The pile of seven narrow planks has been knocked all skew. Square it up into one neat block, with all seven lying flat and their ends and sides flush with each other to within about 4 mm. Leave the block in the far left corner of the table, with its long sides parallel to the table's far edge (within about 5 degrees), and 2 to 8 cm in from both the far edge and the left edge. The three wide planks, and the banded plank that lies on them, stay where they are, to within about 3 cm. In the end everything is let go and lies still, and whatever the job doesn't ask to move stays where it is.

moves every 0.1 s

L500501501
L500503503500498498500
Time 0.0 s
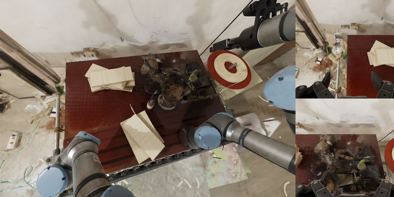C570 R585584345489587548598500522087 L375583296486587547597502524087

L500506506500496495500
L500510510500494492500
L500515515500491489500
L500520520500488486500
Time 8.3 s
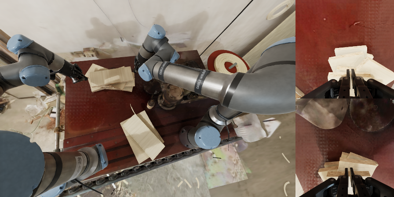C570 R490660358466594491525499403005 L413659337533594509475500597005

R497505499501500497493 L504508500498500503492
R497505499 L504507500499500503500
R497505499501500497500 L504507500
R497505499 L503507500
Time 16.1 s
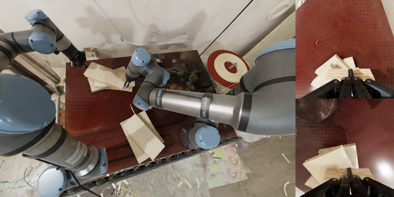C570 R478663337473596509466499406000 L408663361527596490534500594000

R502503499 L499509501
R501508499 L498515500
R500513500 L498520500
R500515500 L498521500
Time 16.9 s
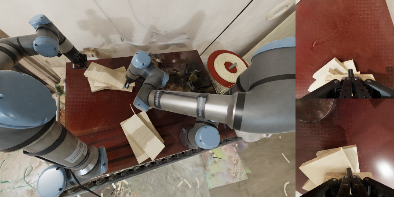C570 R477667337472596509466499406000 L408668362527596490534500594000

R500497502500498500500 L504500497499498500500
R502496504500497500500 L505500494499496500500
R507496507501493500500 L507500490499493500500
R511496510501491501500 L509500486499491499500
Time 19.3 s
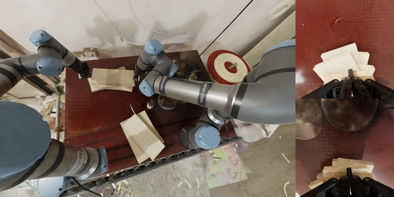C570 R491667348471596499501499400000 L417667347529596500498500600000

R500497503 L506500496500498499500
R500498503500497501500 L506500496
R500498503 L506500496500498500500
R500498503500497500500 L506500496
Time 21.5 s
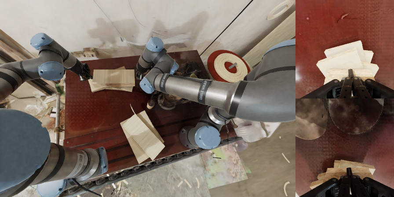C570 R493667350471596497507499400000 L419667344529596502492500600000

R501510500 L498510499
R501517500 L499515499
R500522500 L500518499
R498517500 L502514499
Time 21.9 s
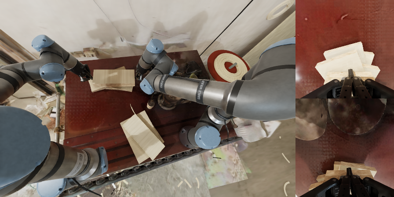C570 R492670350470595497508500400000 L418670344529596502492500600000

R496511499 L504510499
R497504499 L504505499
R497500499 L504502499
R496498501500498500500 L503500498499499500500
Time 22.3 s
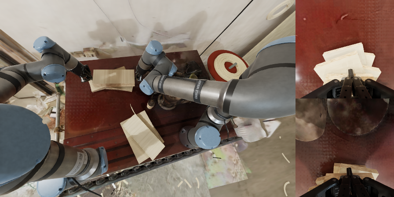C570 R492671350471596497507499400000 L418671344529596503492500600000

R495497503500497500500 L502499497499497500500
R492497507500494500500 L499499494499495499500
R489497511500492501500 L497499492500493499500
R486497514500491501500 L496499491500491499500
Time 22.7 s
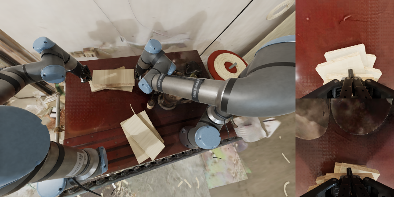C570 R491672351472596496511499401000 L418671343528596503488501599000

R485497515500490501500 L495499490500490499500
R484497516500489501500 L494499490500489499500
R483497517500489501500 L494500490500489499500
R482497517500488501500 L495500490500489499500
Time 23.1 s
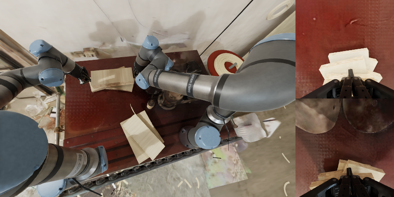C570 R488671355472596494520499402000 L416671340528596505479501598000

R482497517500489501500 L495500490500489499500
R485497512500491501500 L497499492500492499500
R486497511500492501500 L498499493500492499500
R486496510500492501500 L498499493500493499500
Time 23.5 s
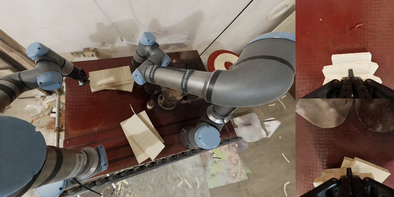C570 R485671359473596492527500404000 L414671338528596507472501596000

R487496510500493501500 L499499494500493500500
R487496510500493501500 L499499494501493500500
R487497509500493501500 L499499495501494500500
R487497508499493501500 L499500495501494499500
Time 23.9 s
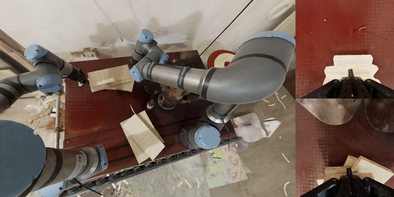C570 R483671362473596490533500405000 L413671337527596509466500594000

R488497507499494501500 L499500495500495499500
R489497506499494501500 L500500496500495499500
R490497506500495501500 L500499496500495499500
R490497505500495501500 L501499497500496499500
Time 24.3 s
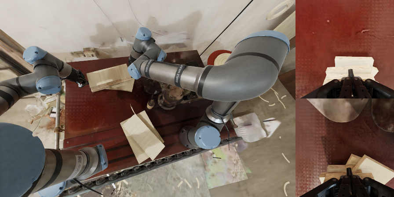C570 R481671363474596489537499407000 L412671336526596510463501593000

R491497505500496502500 L501499497500496499500
R491497504500496501500 L501499498500497499500
R492497504500496501500 L501499498501497499500
R493497503499497501500
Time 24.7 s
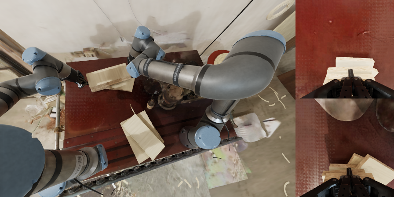C570 R480671365474596488540500408000 L412671335526596511459501591000

R493497502499497501500 L501499499501498499500
R493497502 L501499499
R493498502 L502500499500498499500
R494498502500498501500 L502500499
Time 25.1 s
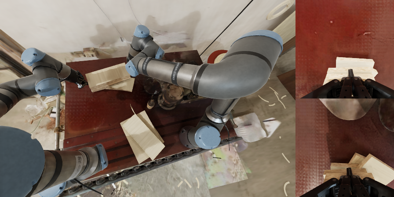C570 R479671366474596487541499409000 L412671334526596512458501591000

R494498502 L502500499500498500500
R494497501500497501500 L502499499
R494497501500497501500 L502499499500498500500
R494497501500497501500 L501499499
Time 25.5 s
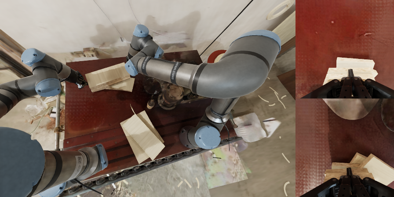C570 R478671366474596487543499410000 L411671334526596512456501590000

R494497501 L502500499500498499500
R493497501 L502500499
R493497502499498501500 L501500499501498499500
R494498501
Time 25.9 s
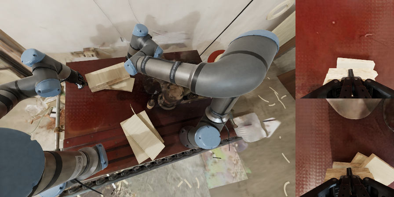C570 R477671367475596487544499410000 L411671333526596512455501589000

R495498500 L502499500
R496498500 L502499500
R496498499 L502499500
R496497499 L502499500
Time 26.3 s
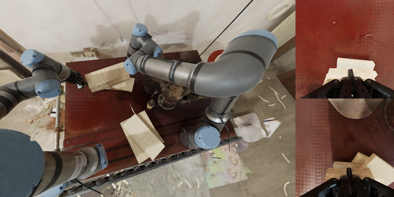C570 R477671367475596486545499411000 L411671333526596513454500589000

R497497499 L503499500
R497497499 L503499501
R497497499 L503500501
R497498499 L503500501
R497498499 L502500502
R497498499 L502500503
R497498499 L502500503
R497498499 L502500503
R497498499 L502500503
R497498499 L502500502
R499499500 L500501500
R502499501 L497501499
R502504501 L498507499
R501509500500500502500 L498513499
R501515500 L499519498500501499500
R501519499499501502500 L500523498500501498500
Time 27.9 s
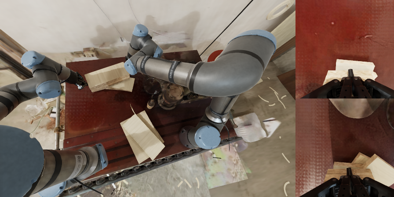C570 R477673368473595486545500411000 L411673334526596513455500589000

R499514498 L503518499
R497509497 L505512501
R497504497 L504506501
R498500498 L504502501
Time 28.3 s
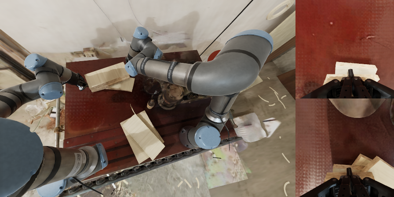C570 R477675368472595486544500410000 L411676334527595513455500589000

R500498496500501500500 L503500502500501499500
R501497494500503500500 L503499503500503499500
R505497489500506500500 L504499506500506499500
R508497485500509501500 L503499510500509499500
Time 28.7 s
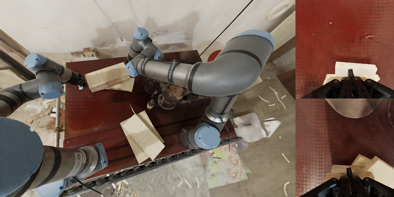C570 R477675367473595486543499410000 L411676334527595513456500590000

R507497487500508501500 L503499509500509500500
R508497485500509501500 L503499511500510500500
R508497483500510501500 L504499512500511500500
R506497486500508501500 L504500509500509499500
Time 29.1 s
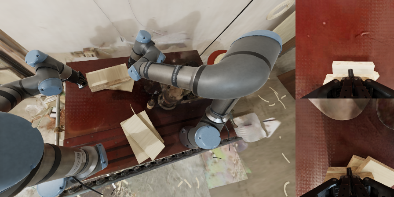C570 R480675363471595489535499406000 L411676336528595511464500593000

R507497484500509501500 L504500511500510499500
R508496483500510501500 L505500512500511499500
R509496481500512501500 L506500513500513499500
R509496480500513501500 L506500515500514499500
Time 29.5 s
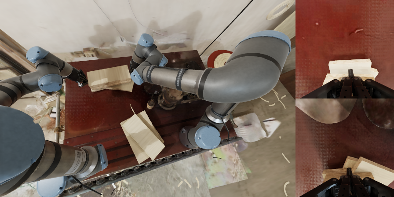C570 R483675360471595491526499404000 L411675339529595508472500596000

R509496479500514501500 L506500515500514499500
R509496479500514501500 L507500516500515499500
R508496478500514501500 L508500516500515499500
R508496479500513501500 L508501515500514499500
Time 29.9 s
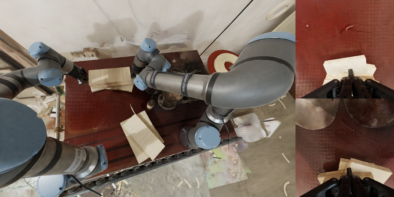C570 R485675355470595495515499401000 L412675343530595505484500599000

R505497483500510501500 L507501512500511499500
R504497484500510501500 L508501511500510500500
R504497485500509501500 L508501510500510500500
R503497486500509501500 L508501510500510500500
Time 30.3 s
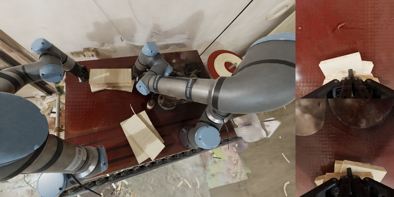C570 R487675351470595497507499400000 L413675345530595502492500600000

R503497486500509501500 L508501510499510499500
R502496487500508501500 L508501509499509499500
R502496488500508501500 L508501508499508499500
R501496489501507501500 L507501507500508499500
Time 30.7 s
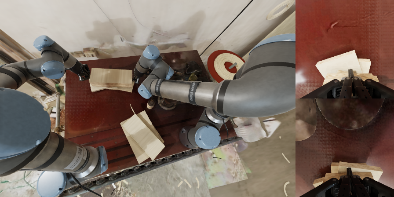C570 R488675348470595499498499400000 L414675348530595500500500600000

R501496490501506501500 L507501507500507499500
R501496491501506501500 L507501506500507499500
R500496491500505501500 L507501506500506499500
R500497492500505501500 L507501505499505499500
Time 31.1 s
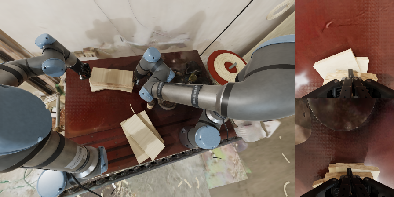C570 R489675346470595501493499400000 L415675350530595498506500600000

R500497493500504501500 L506501505499505499500
R500497494500504501500 L506501504499504500500
R499497495500503501500 L506501504499504500500
R499497495500503501500 L506501503500504500500
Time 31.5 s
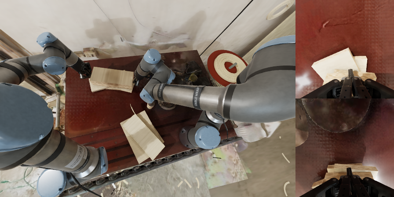C570 R489675344470595502490499401000 L416675351530595497509500600000

R499497495 L506501503500503499500
R499497495501503501500 L506501502500503499500
R499497495 L506501502500503499500
R499497496501503501500 L506501502499503499500
